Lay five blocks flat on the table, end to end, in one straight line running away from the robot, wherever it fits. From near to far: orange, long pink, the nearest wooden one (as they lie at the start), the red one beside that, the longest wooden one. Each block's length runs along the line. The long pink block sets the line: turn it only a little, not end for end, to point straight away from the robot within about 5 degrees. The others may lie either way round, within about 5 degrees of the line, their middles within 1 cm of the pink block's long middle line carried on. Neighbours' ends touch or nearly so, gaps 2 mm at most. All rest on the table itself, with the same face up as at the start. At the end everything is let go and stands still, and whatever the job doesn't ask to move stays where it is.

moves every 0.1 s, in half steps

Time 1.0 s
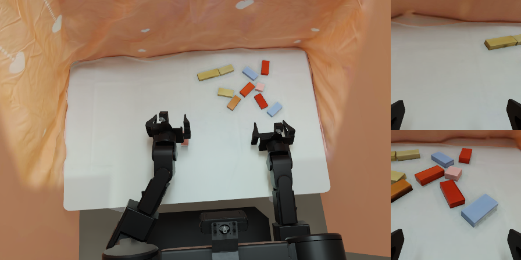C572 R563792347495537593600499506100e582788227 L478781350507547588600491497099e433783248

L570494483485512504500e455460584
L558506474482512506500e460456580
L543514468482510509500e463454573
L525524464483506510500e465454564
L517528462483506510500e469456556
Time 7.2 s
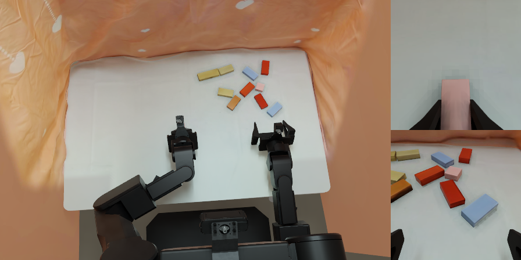C572 R563792347495537593600499506100e582788227 L484801343493571570599500511026e428770273

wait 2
L498506501
L500512500
L500512497
L504510495
L507508492
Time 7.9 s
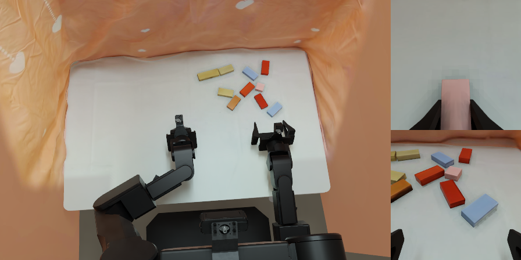C572 R563792347495537593600499506100e582788227 L483801344491570571599500512026e428770273

L507508492
L507508492
L507508492
L507508492
L505506494
L505504496
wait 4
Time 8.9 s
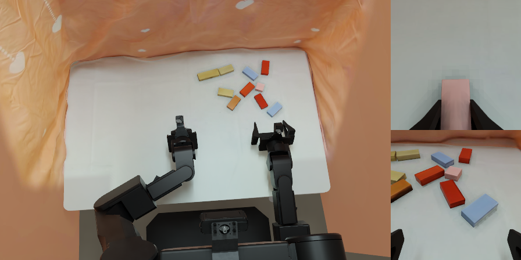C572 R563792347495537593600499506100e582788227 L484802343492571570599500512026e428771273

L499502498500500500529
L500500500500500500529
L500490500500500500521
L500480500
L500462503
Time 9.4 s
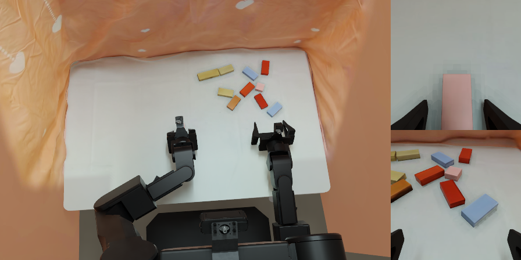C572 R563792347495537593600499506100e582788227 L484802342492573567599500513054e428770274

L500442510507504502500
L518432524508512501496
L531432532507520502500
L545452536505524504500
L557472539506526501500
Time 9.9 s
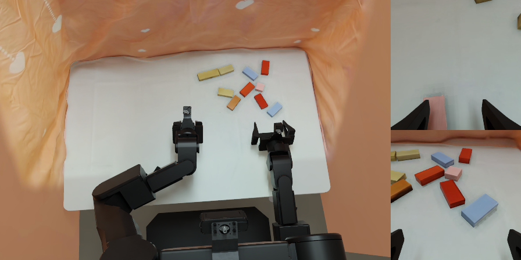C572 R563792347495537593600499506100e582788227 L493790347502572569600500497050e429764282

L554490532503524500500
L552494536501522502500
L552490543504526502500
L540488540503518500500
L539490538503518500500
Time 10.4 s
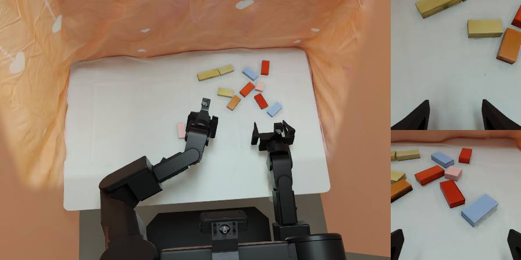C572 R563792347495537593600499506100e582788227 L508790353519572567596499474050e434762288

L548494541503526500500
L536492538504518502500
L536488541504516502500
L548494541501522502500
L542490543502518503500
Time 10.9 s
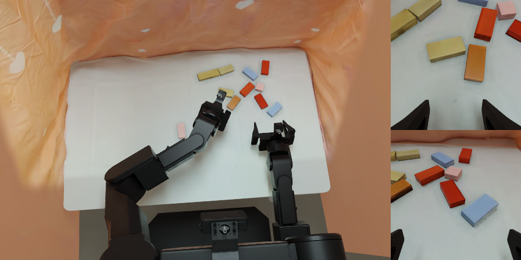C572 R563792347495537593600499506100e582788227 L521790361533572561588499453050e439758294

L538494541502516503500
L534504535501514502500
L530506533501510502500
L525504526501510502500
L514502522502506503500
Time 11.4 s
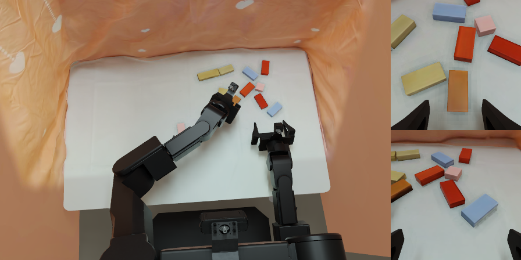C572 R563792347495537593600499506100e582788227 L530791367541571557582498443050e445754299

L506508518
L507512512501502502500
L507512510
L504510509501502502500
L504512509
